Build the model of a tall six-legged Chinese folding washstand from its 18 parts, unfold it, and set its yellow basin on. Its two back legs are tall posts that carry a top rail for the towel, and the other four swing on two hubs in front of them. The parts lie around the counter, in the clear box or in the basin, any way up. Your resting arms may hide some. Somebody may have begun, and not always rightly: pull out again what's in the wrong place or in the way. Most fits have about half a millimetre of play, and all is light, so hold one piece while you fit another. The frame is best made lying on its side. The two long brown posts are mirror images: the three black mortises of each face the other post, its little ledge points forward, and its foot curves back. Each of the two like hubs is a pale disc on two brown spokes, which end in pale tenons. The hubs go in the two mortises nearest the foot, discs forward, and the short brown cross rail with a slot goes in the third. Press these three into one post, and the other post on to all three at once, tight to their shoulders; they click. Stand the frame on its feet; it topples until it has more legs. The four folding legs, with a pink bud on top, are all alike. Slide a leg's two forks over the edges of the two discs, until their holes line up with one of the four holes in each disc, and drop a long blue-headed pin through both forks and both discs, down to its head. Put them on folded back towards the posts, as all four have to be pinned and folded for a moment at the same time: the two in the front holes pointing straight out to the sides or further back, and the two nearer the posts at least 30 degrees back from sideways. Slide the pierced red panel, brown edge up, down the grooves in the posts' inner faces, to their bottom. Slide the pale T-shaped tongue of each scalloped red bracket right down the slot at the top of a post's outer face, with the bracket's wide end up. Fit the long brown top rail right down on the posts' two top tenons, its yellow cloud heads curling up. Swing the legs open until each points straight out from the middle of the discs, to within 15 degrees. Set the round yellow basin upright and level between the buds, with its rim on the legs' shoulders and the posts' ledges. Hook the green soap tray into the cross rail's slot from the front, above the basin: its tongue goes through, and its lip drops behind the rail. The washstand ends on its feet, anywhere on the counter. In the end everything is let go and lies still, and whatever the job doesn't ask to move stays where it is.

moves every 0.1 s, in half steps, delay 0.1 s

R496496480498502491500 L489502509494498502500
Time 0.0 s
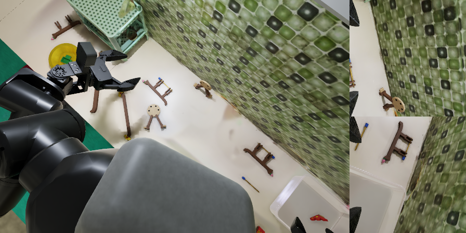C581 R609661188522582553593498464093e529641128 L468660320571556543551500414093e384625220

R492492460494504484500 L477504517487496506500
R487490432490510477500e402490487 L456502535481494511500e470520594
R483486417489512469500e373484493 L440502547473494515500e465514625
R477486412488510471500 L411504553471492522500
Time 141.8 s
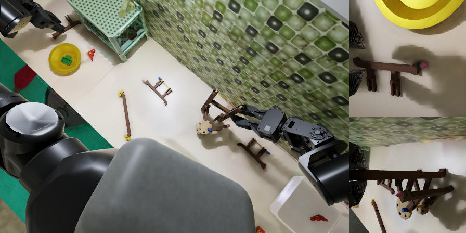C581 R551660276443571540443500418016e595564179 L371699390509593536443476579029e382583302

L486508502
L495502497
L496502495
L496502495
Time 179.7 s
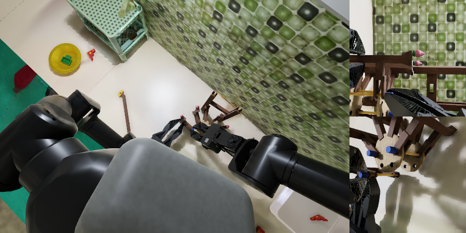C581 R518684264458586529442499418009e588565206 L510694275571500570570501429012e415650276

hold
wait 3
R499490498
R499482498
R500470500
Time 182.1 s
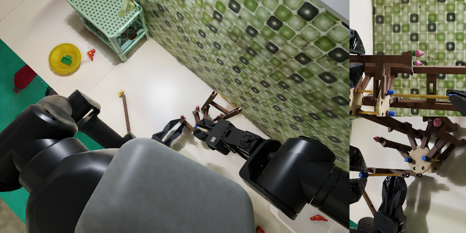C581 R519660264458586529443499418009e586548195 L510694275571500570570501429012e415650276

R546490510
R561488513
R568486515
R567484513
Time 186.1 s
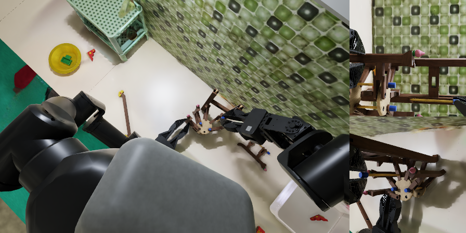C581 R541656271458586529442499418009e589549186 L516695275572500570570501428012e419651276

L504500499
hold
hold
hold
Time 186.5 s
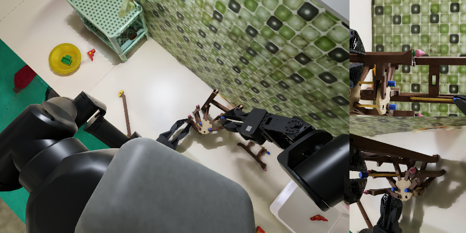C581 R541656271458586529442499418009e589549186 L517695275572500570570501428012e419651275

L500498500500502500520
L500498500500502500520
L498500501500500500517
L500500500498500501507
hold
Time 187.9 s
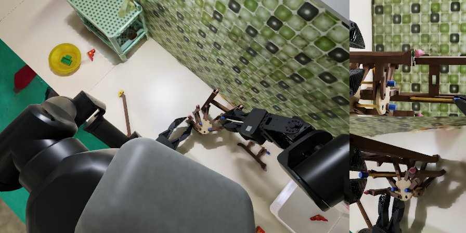C581 R541656271458586529442499418009e589549186 L517695275572500569569501428030e419651276

L475500477
L468502472496502501500
L466502479487508503500
L468500491477512504500
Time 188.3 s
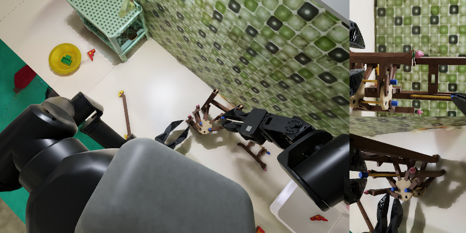C581 R541656271458586529442499418009e589549186 L513695271573502568568499427030e416650276

L471498509468516506500
L477496520463520506500
L479492531460522506500
L479490531460524506500e473422592
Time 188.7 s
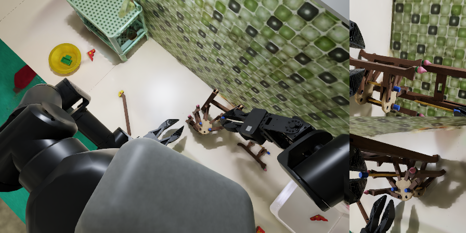C581 R541656271458586529442499418009e589549186 L508696273581521555558483421030e407641286

L479488531459524504500e476412589
L482490531459526504500
L481490533459524504500
L480488535460524503500
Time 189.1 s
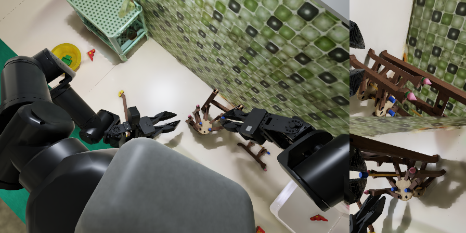C581 R541656271458586529442499418009e589549186 L504695278588538529544459420030e400624301

L485486532467524505500
L489486533473524505500
L504478529485528505500
L512474529498532507500
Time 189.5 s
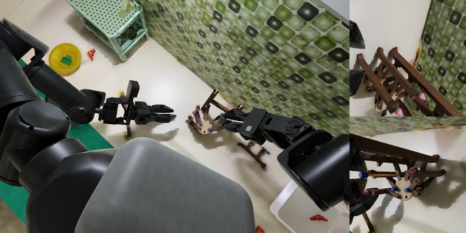C581 R541656271458586529442499418009e589549186 L501694282589546502532442425030e392605307

L529464525511538504500
L537458524520542501500
L546446523527544498500
L549436526532544494500
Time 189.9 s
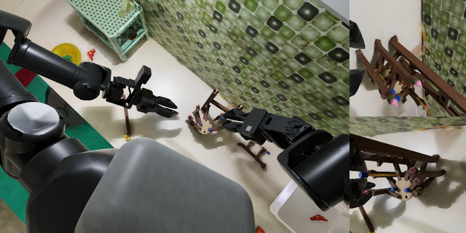C581 R541656271458586529442499418009e589549186 L505689284584551479511448415030e390595309

L556422528535544488500
L559414528538544486500
L562408529537546481500
L562406526536548480500
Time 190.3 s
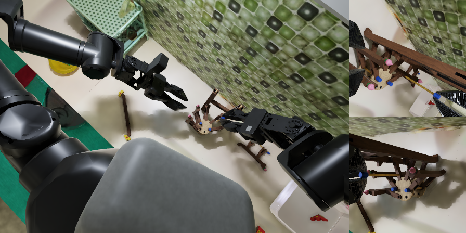C581 R541656271458586529442499418009e589549186 L514675288577552464478469407030e393592311

L558414527534542478500
L555420527530536480500
L541442520521528485500
L531456518517520486500
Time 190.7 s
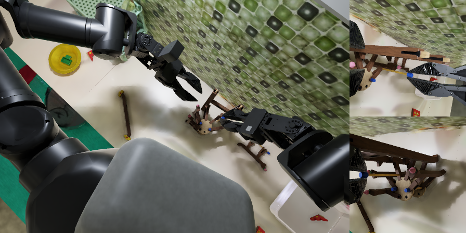C581 R541656271458586529442499418009e589549186 L524659291572551452448493415030e398592315

L518478511509510492500
L508492506
L503498503
L503498503
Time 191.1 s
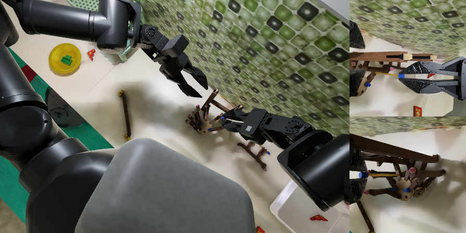C581 R541656271458586529442499418009e589549186 L527655293571550450443500418030e400592316

L503498503
L503498503
L503498503
L503498503
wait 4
L507504496
L513510494
L519516489
L523520483
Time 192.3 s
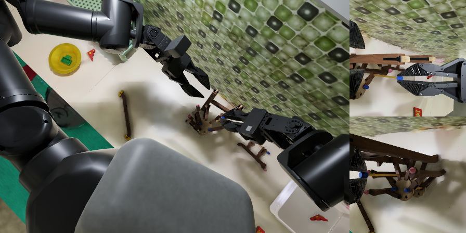C581 R541656271458586529442499418009e589549186 L529655293571550451443501418030e402593317

L520520480
L518520482
L512518487
L506514489
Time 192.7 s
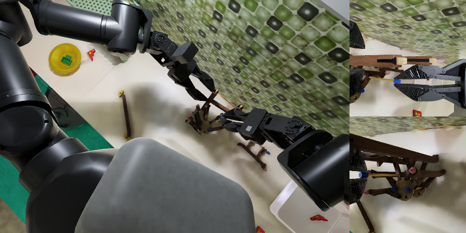C581 R541656271458586529442499418009e589549186 L534658290571550451443501418030e406595319

L500510494
L499506496
L499506498498500501470
L499506498498500501470
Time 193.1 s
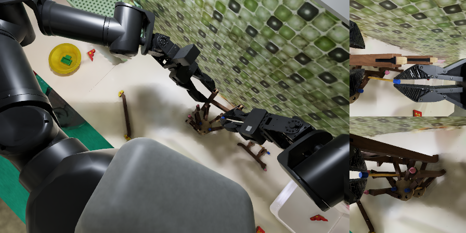C581 R541656271458586529442499418009e589549186 L535659289571550451443501418026e407596319

L497504497498500501478
L497504497498500501485
L497504497498500501485
L497504497498500501485
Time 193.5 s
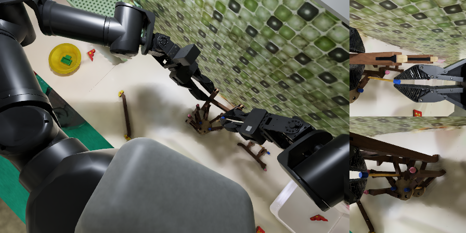C581 R541656271458586529442499418009e589548186 L535659289571550450442500418016e408596319

L497504497
L499504498
L499504498
L499504498
L497504500
L497504500
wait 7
R493500495
R487502488500504500492
R464504483500514500492
R449504483499522498492
R440510486499526498492
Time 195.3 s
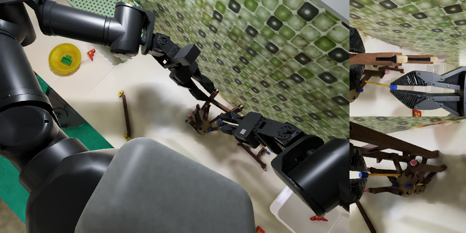C581 R537657269461586532436500423009e589548186 L535659289571550450442500418016e408596319

R441516490499526498492
R457520490498518501492
R472518492498508501492
R489512496
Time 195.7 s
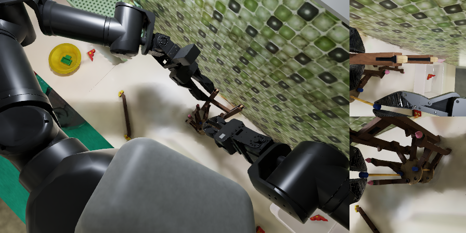C581 R528660268468587537424500435009e588548191 L535659289571550450442500418016e408596319

R493504495
hold
hold
hold
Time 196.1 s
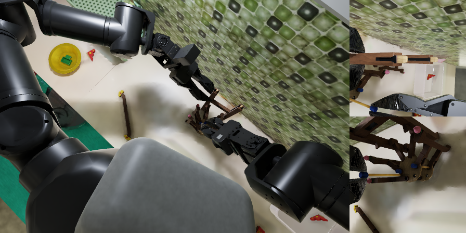C581 R527661267468587537424500435009e588549192 L535659289571550450442500418016e408596319

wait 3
R499502498
R499504496
R499506493
R499508490500502500492
R498508491
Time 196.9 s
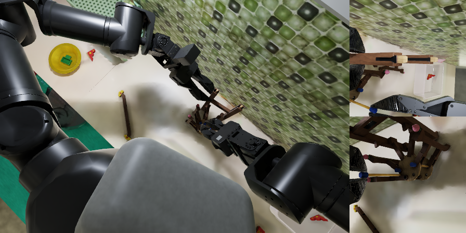C581 R527661266468587538424500435009e588549192 L535659289571550450442500418016e408596319

R496508490
R498504494
hold
hold
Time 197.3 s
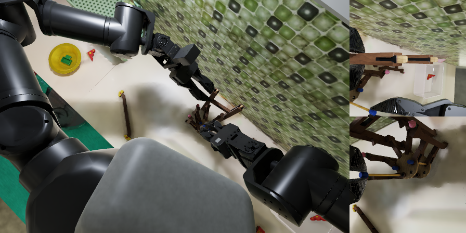C581 R526662265468587538423500436009e588550191 L535659289571550450442500418016e408596319

hold
R502504499
R502506499
R502508499
R500510500
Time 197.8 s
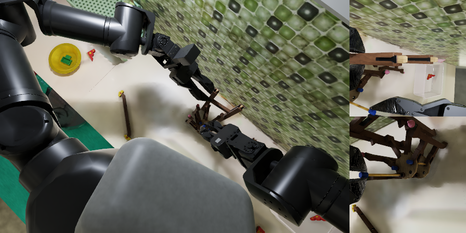C581 R526663265468587538423500436009e588550192 L535659289571550450442500418016e408596319

R500510500
R501510502
R501510502
R501510502
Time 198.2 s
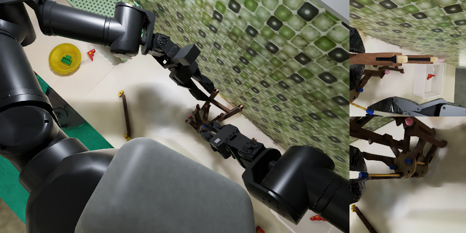C581 R526664265468587538423500436009e589551192 L535659289571550450442500418016e408596319

R500508500
R501506502
hold
hold
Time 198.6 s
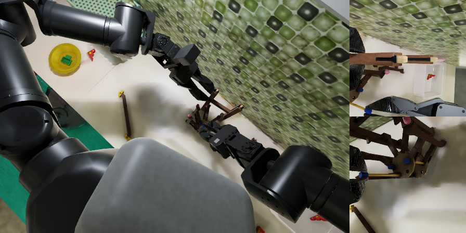C581 R526666265468587538423499436009e589552193 L535659289571550450442500418016e408596319

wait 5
R500506500
R500514500
R500524500
R499532498
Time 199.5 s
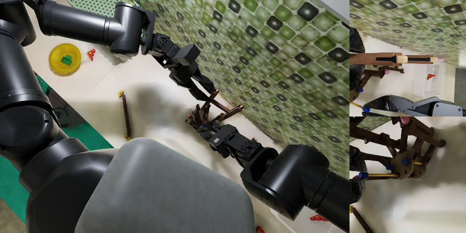C581 R526668265468587538423500436009e589554194 L535659289571550450442500418016e408596319

R500536497
R500536497
R500536497
R500536497
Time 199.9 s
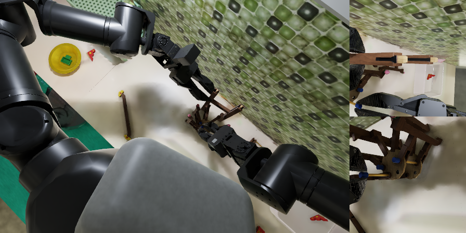C581 R526674265468587538423500436009e590558197 L535659289571550450442500418016e408596319

R500538497
R499538498
R500532497
R500526497
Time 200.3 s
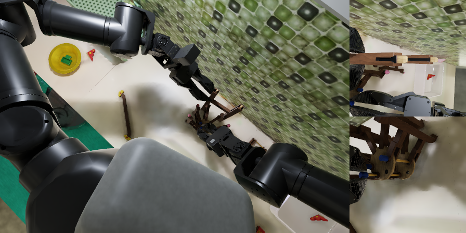C581 R526681265468587538423500436009e591563199 L535659289571550450442500418016e408596319

R502518499
R499512498
R499504498
hold
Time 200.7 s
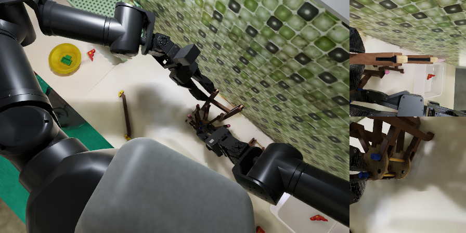C581 R526685265468587538423500436009e591566201 L535659289571550450442500418016e408596319

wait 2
R500500500500500500514
R500500500500500500507
R500500500500500500505
hold
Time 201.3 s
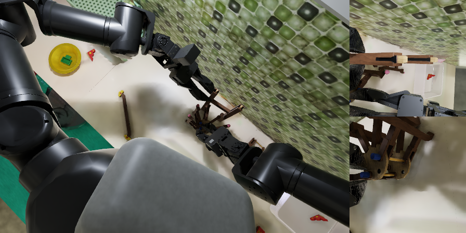C581 R526685265468587538423500436016e591566201 L535659289571550450442500418016e408596319

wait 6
R503492495
R506484492
R515472487
R524466482
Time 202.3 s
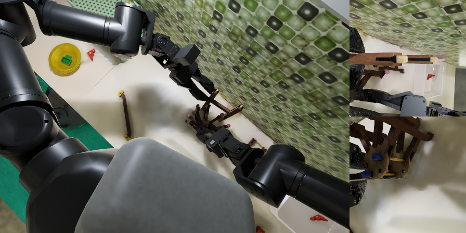C581 R527683264468587538423500436016e591564198 L535659289571550450442500418016e408596319

R546468474497500497500
R565470468496498495500
R591480461493498492506
R610488456491498489506
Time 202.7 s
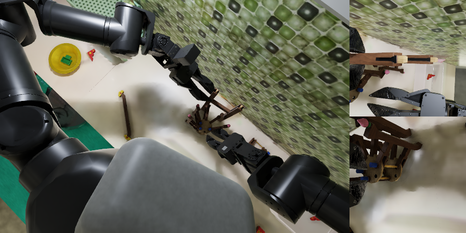C581 R537677257469588535425499434016e592558187 L535659289571550450442500418016e408596319

R621496454491498489509
R625496455492498488506
R621510454491498489507
R614520457491498489505
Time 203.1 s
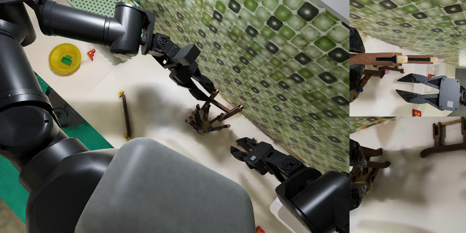C581 R559677247474593527427500432024e593555174 L535659289571550450442500418016e408596319

R604548458492498491500
R592566463493498492500
R572584461490500495500e512534524
R559588467492500497500e513538534
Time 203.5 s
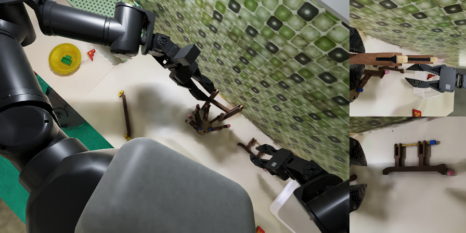C581 R579687240480595522429501430027e594558170 L535659289571550450442500418016e408596319

R543572476495500497500
R533554480495500497500
R515528490
R506510498
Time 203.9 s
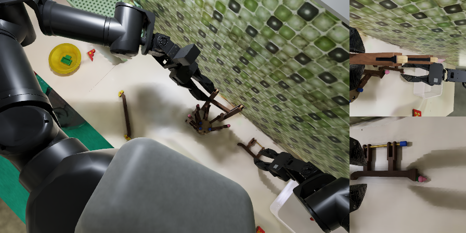C581 R587699236482597518429500429027e596564175 L535659289571550450442500418016e408596319

hold
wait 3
R500510503
R498522504
R494536505
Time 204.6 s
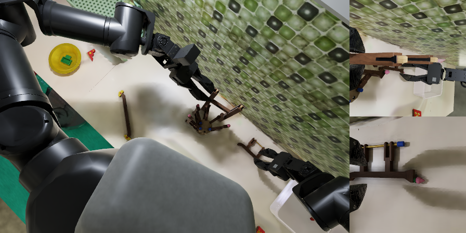C581 R588701236482597518429500429027e596566177 L535659289571550450442500418016e408596319

R492544507500502500500
R491540505
R493536504
R494526505
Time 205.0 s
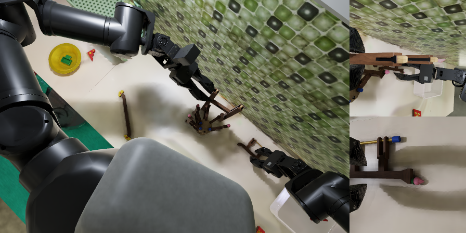C581 R587709237482597518429500430027e596571181 L535659289571550450442500418016e408596319

R497518503
R498508501
hold
hold
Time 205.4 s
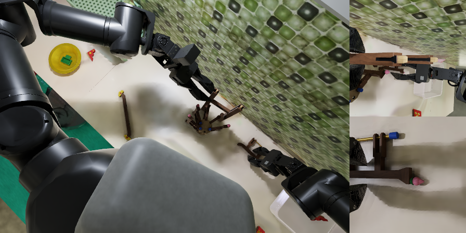C581 R586712238482597518429500430027e597574182 L535659289571550450442500418016e408596319

hold
R501500502500500500473
R500500500500500500473
R500500500500500500480
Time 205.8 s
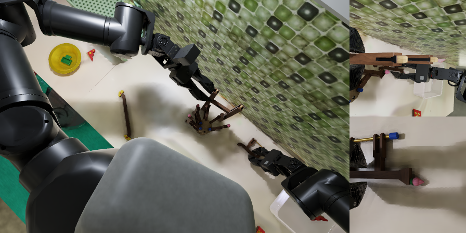C581 R586712238482597518429500430016e597574183 L535659289571550450442500418016e408596319

R500500500500500500490
R500500500500500500490
R500500500500500500490
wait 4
L499502498500500500524
L499502498500500500524
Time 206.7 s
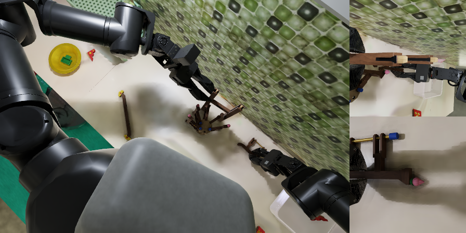C581 R586712238482597518429500430012e597574183 L535659289571550450442500418017e408596319

L500500500500500500521
L507490505500500497509
L507490505
L507488502
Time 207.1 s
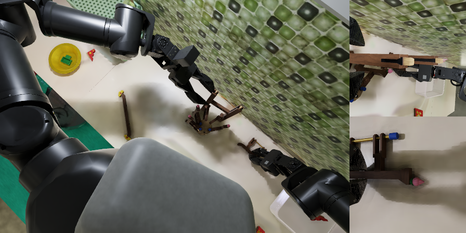C581 R586712238482597518429500430012e597574183 L534661289570551450443498418038e408596319

L506488500
L506488500
L506488500
L506488500
L506488500
L506490500
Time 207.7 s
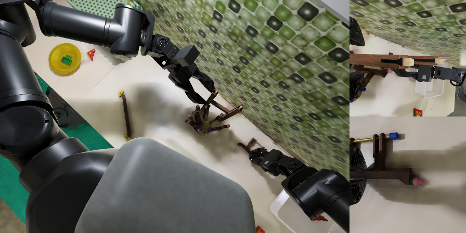C581 R586712238482597518429500430012e597574183 L534661289570550450443499418039e408596319

L504492502
L503494500
L503494500
L503494500
L503494500
L503494500
L503496500
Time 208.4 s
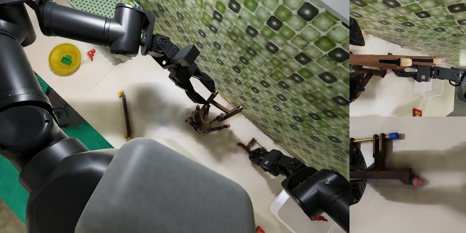C581 R586712238482597518429500430012e597574183 L534660289571550450442499418039e408596319

hold
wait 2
R500488500 L498496501
R500476500 L497494503
R497462503500510503490 L488488510
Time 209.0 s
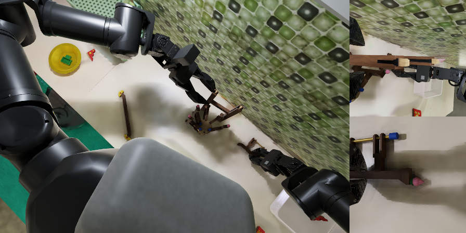C581 R586711238482597518429500430012e596573182 L534659289571550450442499418039e407596319

R493456504500518503490 L479484515
R485456510498534507490 L469476522503500500500
R480458517498550510490 L461468523503504500500
R474464519498562513490 L456456517508512503500
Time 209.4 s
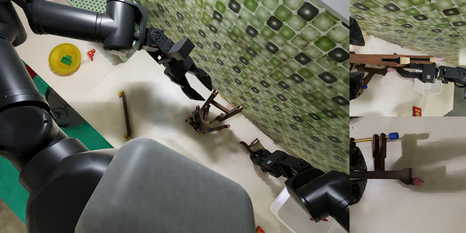C581 R584703238482596520416496445012e596569178 L529656291570550449442499419039e403593318

R470468520497570515490 L457450508512520505500
R469472522496572517490 L461436494515530503500
R467474520496572517490 L460432487518538503500
R468474517497572518490 L472436482524542495496
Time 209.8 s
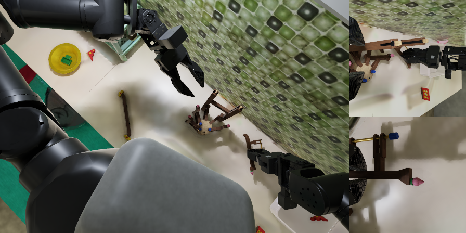C581 R578697242484595526401485494012e596569173 L520645291558557442428503431039e399588316

R468476515497572521490 L480444480528544486500
R471478512500570521490 L494462471534546476495
R471480509503570521490 L506474471539546466500
R473484502505570522490 L511482467544548462500
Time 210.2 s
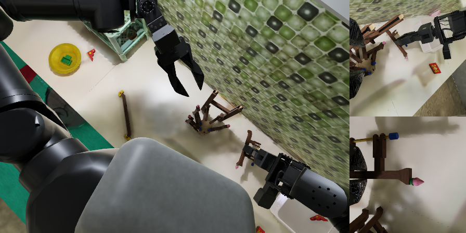C581 R573692246486593533415472545012e596573164 L516635287546564439412526461035e400586317

R473488499508566522490 L514486470545548461500
R473490497511566522490 L515486466544550459495
R472490495512566524490 L515486466545552461500
R469490495514564528490 L515486468547552462495
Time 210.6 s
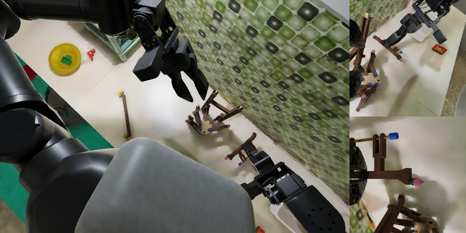C581 R570689247493589546452457576012e594580150 L519633280545571445418557506032e404587319

R469490495513562531490 L518484472547554462500
R470488496516560531490 L518486472545554464500
R470488496517560532490 L519484470545554466500
R469490495517558535490 L519484470546556468500e561478521
